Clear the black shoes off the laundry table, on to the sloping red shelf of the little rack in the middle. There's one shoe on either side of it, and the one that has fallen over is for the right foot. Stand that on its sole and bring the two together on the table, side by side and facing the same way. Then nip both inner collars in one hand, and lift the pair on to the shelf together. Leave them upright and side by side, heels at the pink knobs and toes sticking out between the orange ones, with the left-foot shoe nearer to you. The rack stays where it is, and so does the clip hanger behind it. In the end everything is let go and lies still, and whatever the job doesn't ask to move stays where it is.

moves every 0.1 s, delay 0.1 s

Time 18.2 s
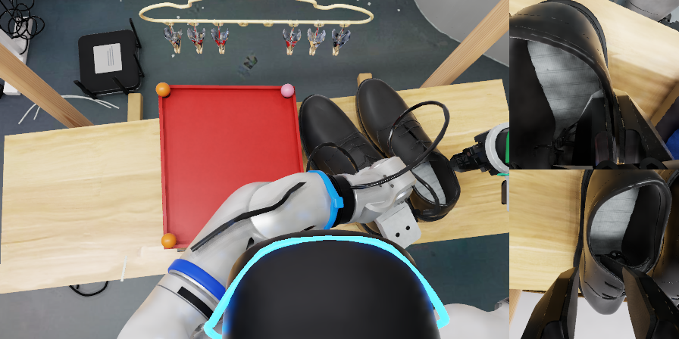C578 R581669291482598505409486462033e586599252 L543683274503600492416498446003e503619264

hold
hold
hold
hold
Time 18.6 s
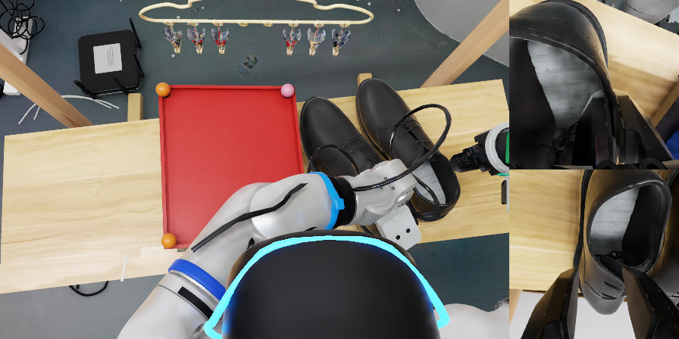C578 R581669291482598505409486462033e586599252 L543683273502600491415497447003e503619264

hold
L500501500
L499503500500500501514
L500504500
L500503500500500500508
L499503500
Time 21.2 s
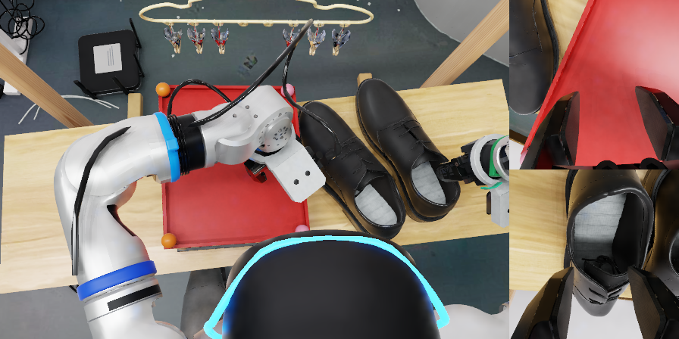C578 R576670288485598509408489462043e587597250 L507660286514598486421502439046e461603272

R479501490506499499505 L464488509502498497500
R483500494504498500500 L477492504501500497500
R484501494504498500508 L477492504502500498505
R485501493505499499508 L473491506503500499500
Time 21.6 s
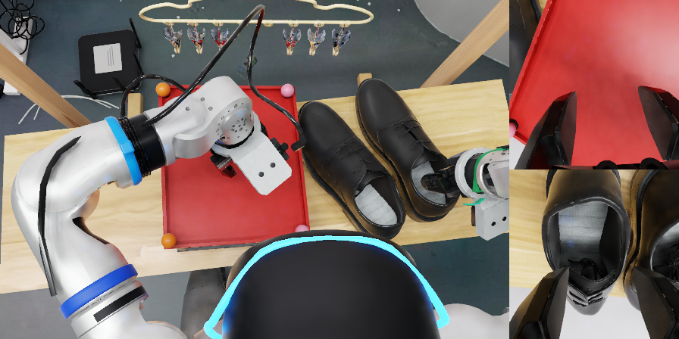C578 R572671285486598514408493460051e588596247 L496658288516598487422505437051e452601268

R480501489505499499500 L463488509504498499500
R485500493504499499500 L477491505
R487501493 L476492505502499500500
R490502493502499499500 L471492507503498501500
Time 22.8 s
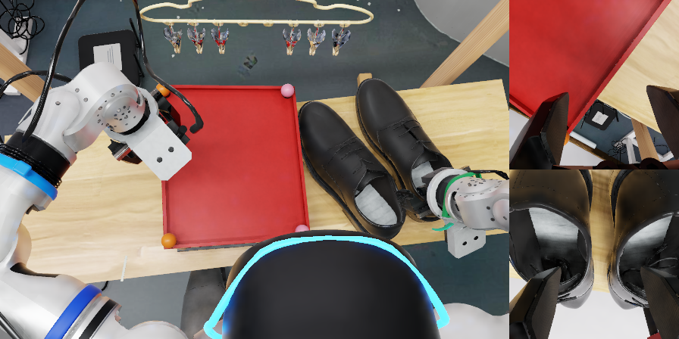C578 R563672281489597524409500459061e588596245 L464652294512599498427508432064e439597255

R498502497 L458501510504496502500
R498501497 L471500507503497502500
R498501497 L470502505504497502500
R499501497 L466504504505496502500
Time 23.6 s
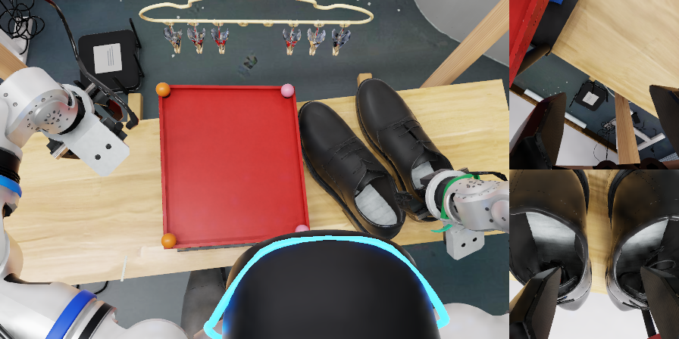C578 R563672281489597523409499459061e588596245 L442654298507599508430511429069e437599252

L455504499507494504505
L468502499505496503500
L472500499505496502500
L473499498505496502500
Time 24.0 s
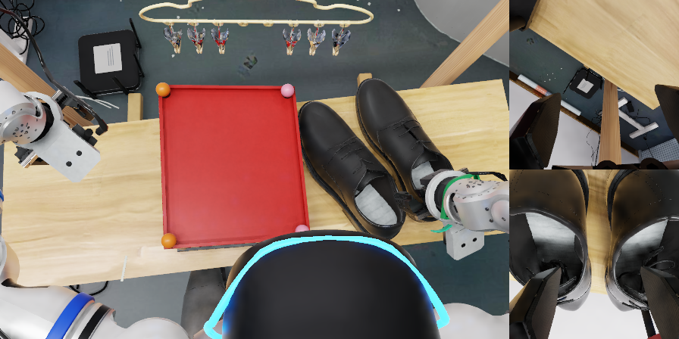C578 R563672280489597523409499459061e588596245 L431655298503599514433513427076e436599251

L471499498505496502500
L474499498505496502500
L478500497504497502500
L484500497503497501500
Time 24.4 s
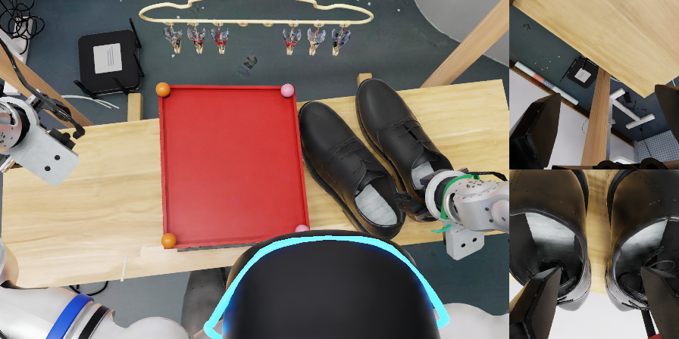C578 R563672280489597523409499459061e588596245 L423655298500598520434515426076e436600250

L485499497502497501500
L486499497501497501500
L486500497
L488500498501498501500
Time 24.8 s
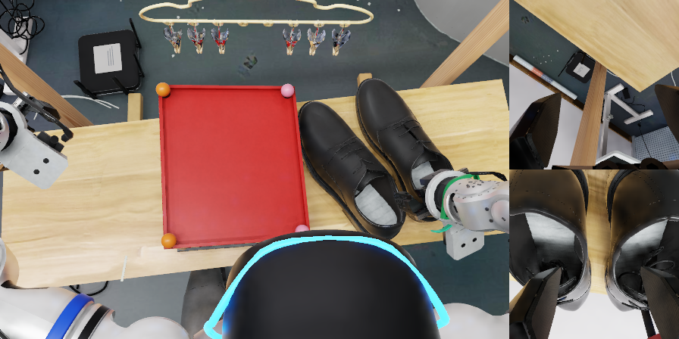C578 R563672280489597523409499459061e588596245 L419655297499597522435516426076e436600250

L488500498
L490499497
L492499497
L495500497
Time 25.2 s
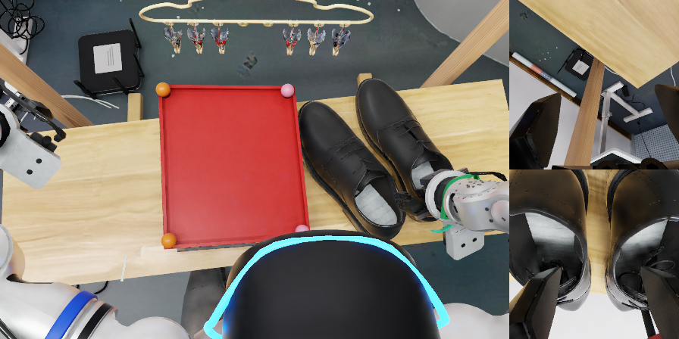C578 R563672280489597523409499459061e588596245 L417655297498597523436517425076e437600252

L496500497
L496500497
L497500497
L497500498
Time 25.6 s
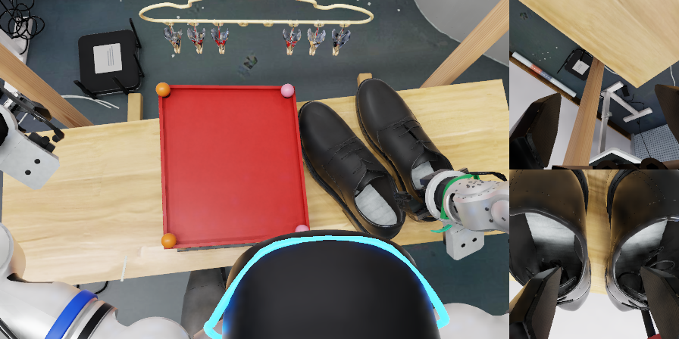C578 R563672280489597523409499459061e588596245 L416655297498597523436517425076e437600252

L498501498
hold
hold
hold
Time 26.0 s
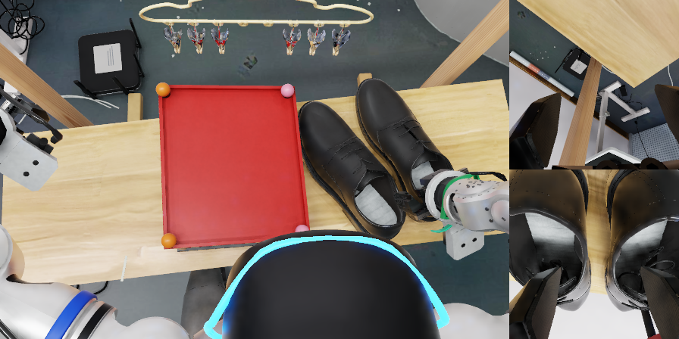C578 R563672280489597523409499459061e588596246 L416655297498597523436516425076e436600252

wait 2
R499505502
R497510504
R496519507501499500500
R497524510
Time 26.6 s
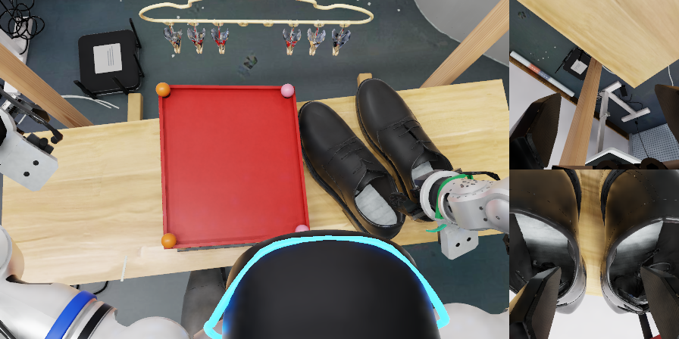C578 R561675281487597522409498458061e588598247 L416655297498597523436517425076e436600252

R498527511
R501526511
R503521509
R503516507
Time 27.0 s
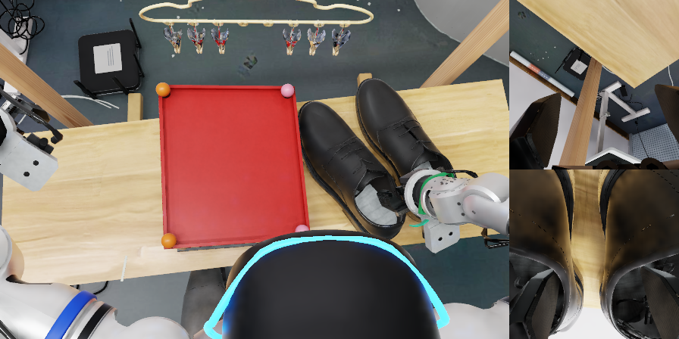C578 R559684283487597522410498457061e586605252 L416655297498597523436517425076e436600252

R503508505501500499460
R503503503501500499460
R500500501500499500460
R497501498500499501471
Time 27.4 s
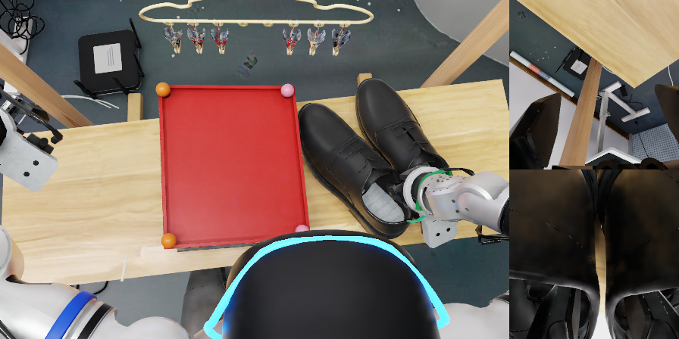C578 R561687285490597524409501459026e586608253 L416655297498597523436517425076e436600252

R496501498499498501478
R496501498499498501479
R496501498499498501479
R496500498500499501480
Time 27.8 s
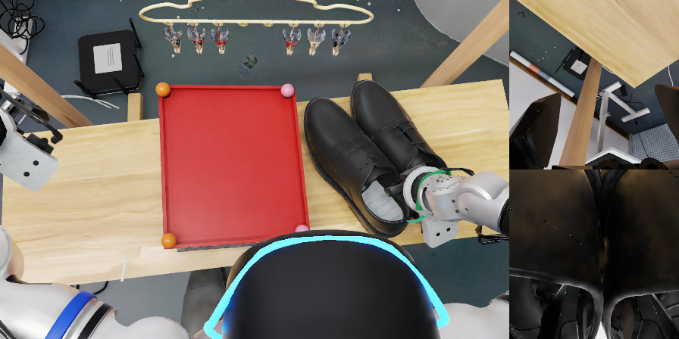C578 R561687285490597524409501459021e586608253 L416655297498597523436517425076e436600252

R497498499
R498496499
R500491499
R503486500
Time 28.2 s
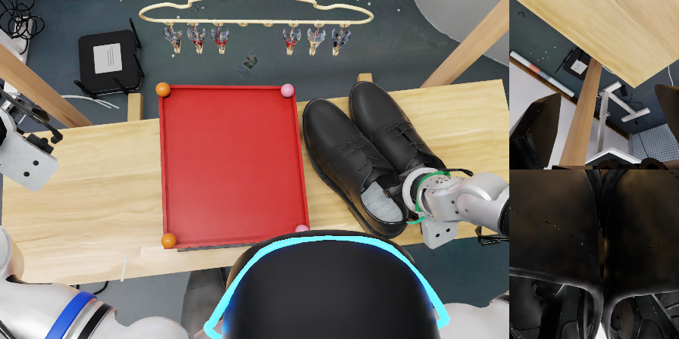C578 R560687284490597523410500457020e586607253 L416655297498597523436517425076e436600252

R507475503500500500490
R510466507
R513455507502501500490
R512449506502501501490
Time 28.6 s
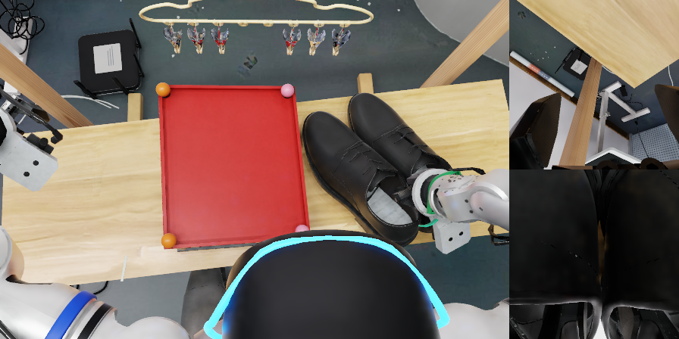C578 R562680281489598518411498455020e587601250 L416655297498597523436517425076e436600252

R510444504501500501490
R508443501500499502490
R504443496499498503490
R502445492499497504490
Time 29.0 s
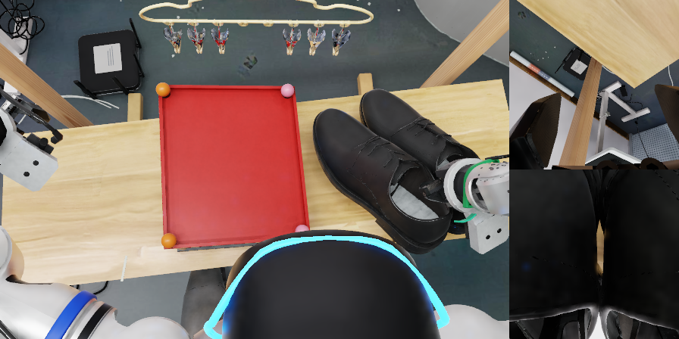C578 R566663280487598514412495453020e588591243 L416655297498597523436517425076e436600252

R493451490501493505490
R487456488504490507490
R479468490507486508490
R475477494510484509490
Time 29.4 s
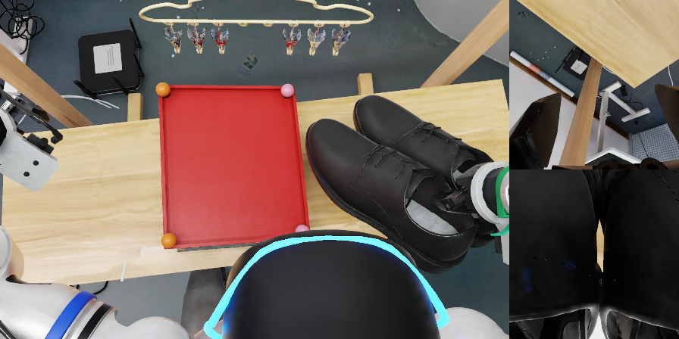C578 R562648273478597508418486445019e588586235 L416655297498597523436517425076e436600252

R471488502512482510490
R468492508513482511490
R468496516514482510490
R469498518513482510490
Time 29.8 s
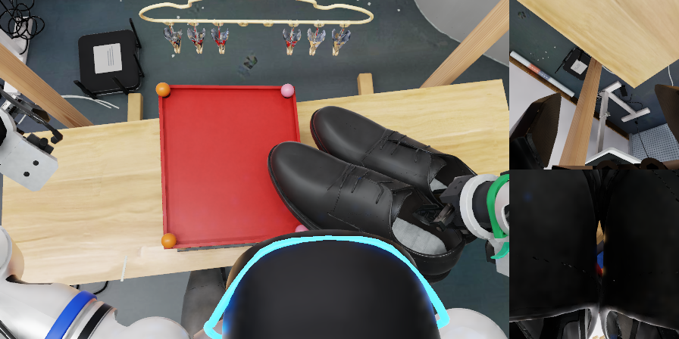C578 R553645270465593508434481428019e587585231 L416655297498597523436517425076e436600252

R468499523512482511490
R467498527513482511490
R465495531512483511490
R464493534512483511490
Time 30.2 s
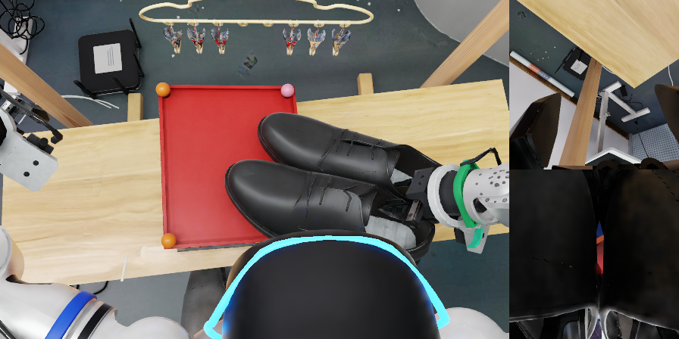C578 R541648273453588504455480413019e588587239 L416655297498597523436517425076e436600252

R476491528510490508490
R476488527510491508490
R473486528509490508490
R470485527508489508490e493513525
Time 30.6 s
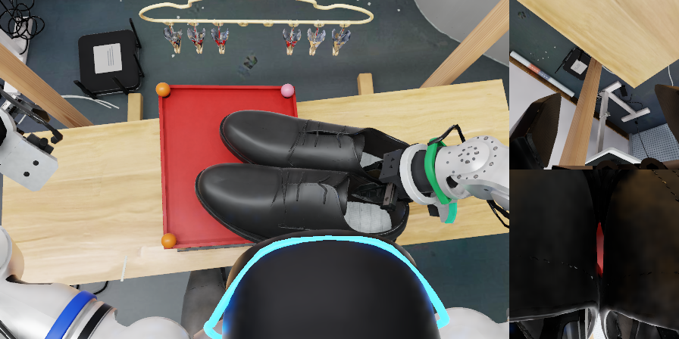C578 R532648278446584498472480406019e586591249 L416655297498597523436517425076e436600252

R467480527509490508490e490511525
R466476528510491507490
R467475527510491507490
R468479524510491508490
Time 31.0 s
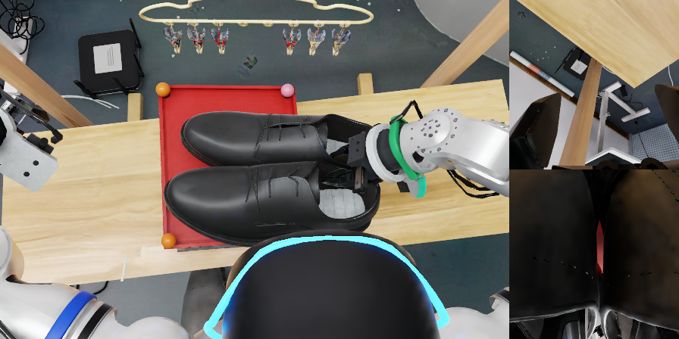C578 R521647282442581491488480403019e581596259 L416655297498597523436517425076e436600252

R474484524510493507490
R475485523511494507490
R479484520511495507490
R484487519511496506490e492490506
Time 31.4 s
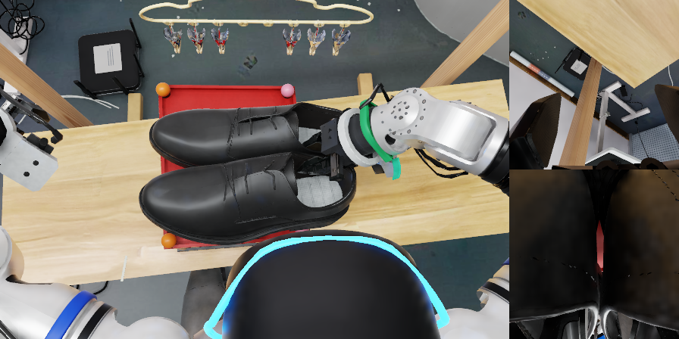C578 R513647285441580488498484401019e576598265 L416655297498597523436517425076e436600252

R486489518512497506490e493488504
R487491517511498506490
R487492514509498507490
R487489514509498506490
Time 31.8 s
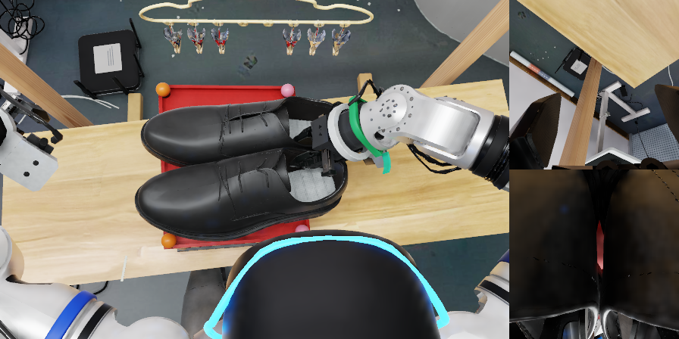C578 R511648288441580489503489401019e574596267 L416655297498597523436517425076e436600252

R489488516511498507490
R491490516511498506490e497491501
R492489515510499506490e497488500
R493487514509500506490
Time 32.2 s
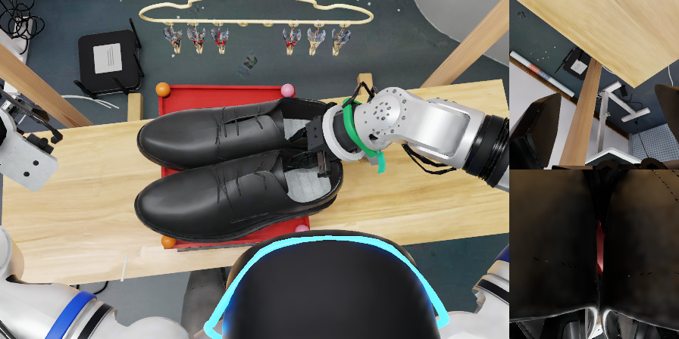C578 R510650288441580490507494400019e573597268 L416655297498597523436517425076e436600252

R492485511506501507490
R491483511506501507490
R491482512506501507490
R491482512506502507490
